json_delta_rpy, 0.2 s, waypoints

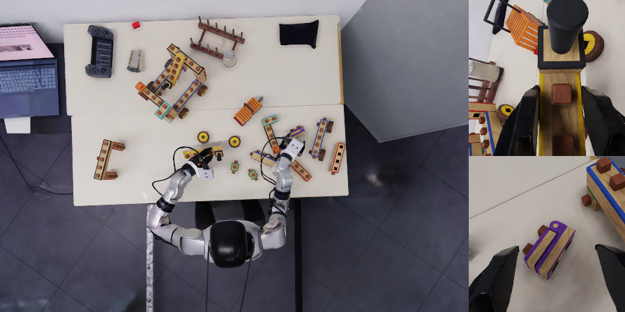R 354 -296 75, 69 -52 -50, -60 -80 1, 63. L 324 64 125, 55 -70 -46, -68 -6 -73, 31. Camera 240 -24 1505, 5 -1 -100, -9 -100 0

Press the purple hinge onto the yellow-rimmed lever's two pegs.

{"right": {"position": {"x": 7.3, "y": 11.8, "z": -17.1}, "rotation": {"roll": 5.8, "pitch": 6.3, "yaw": -18.0}}, "left": {"position": {"x": 0.0, "y": -0.1, "z": 0.2}, "rotation": {"roll": 0.0, "pitch": 0.0, "yaw": -0.1}, "grip": 0.00}}
